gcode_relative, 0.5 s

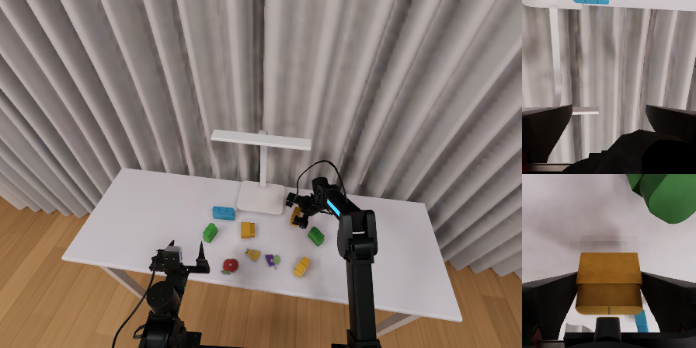R 496 -105 47, 12 46 -88, -94 33 5, 61. L 247 257 253, 100 1 -7, -1 100 -2, 84. Camera -80 12 983, 65 4 -76, 7 -100 1

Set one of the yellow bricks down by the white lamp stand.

T1 G91 G1 X-16.2 Y28.2 Z-27.0 A0.0 B-3.0 C11.7 S20.0
